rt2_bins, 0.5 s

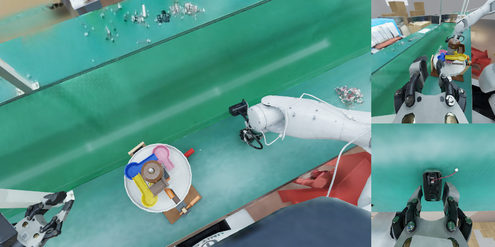R 324 -338 24, -3 0 -100, -3 -100 0, 51. L 346 271 331, 43 -90 -8, -90 -43 0, 20. Camera 216 4 910, 29 -14 -95, -44 -90 0

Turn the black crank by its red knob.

0 138 133 168 131 114 153 145 128 128 128 128 128 128 213
